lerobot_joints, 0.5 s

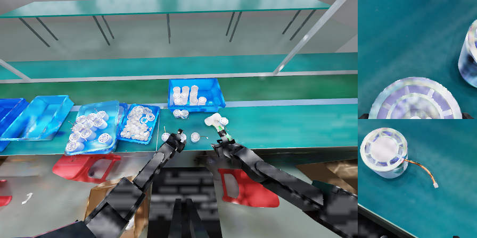R joints 8 44 47 -114 -28 -22 34, 372 -172 143, 56 31 -77, 49 -87 0, 40. L joints -6 -9 -33 84 3 -3 -25, 434 15 61, 61 -44 -66, -58 -81 0, 58. Torso joints 0. Base. Camera 215 24 692, 50 1 -87, -1 -100 -1
{"right_j1.pos": 8.5, "right_j2.pos": 43.5, "right_j3.pos": 46.5, "right_j4.pos": -113.5, "right_j5.pos": -28.4, "right_j6.pos": -21.7, "right_j7.pos": 33.9, "right_grip.pos": 40, "left_j1.pos": -6.1, "left_j2.pos": -8.7, "left_j3.pos": -32.6, "left_j4.pos": 83.5, "left_j5.pos": 3.4, "left_j6.pos": -3.2, "left_j7.pos": -24.7, "left_grip.pos": 58, "t1.pos": 0.0, "forward.pos": 0.0, "left.pos": 0.0, "turn_left.pos": 0.0}

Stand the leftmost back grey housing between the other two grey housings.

{"right_j1.pos": 9.7, "right_j2.pos": 45.9, "right_j3.pos": 45.7, "right_j4.pos": -114.9, "right_j5.pos": -29.7, "right_j6.pos": -21.2, "right_j7.pos": 32.7, "right_grip.pos": 40, "left_j1.pos": -6.0, "left_j2.pos": -8.6, "left_j3.pos": -32.7, "left_j4.pos": 82.7, "left_j5.pos": 3.3, "left_j6.pos": -3.2, "left_j7.pos": -24.0, "left_grip.pos": 47, "t1.pos": 0.0, "forward.pos": 0.0, "left.pos": 0.0, "turn_left.pos": 0.0}
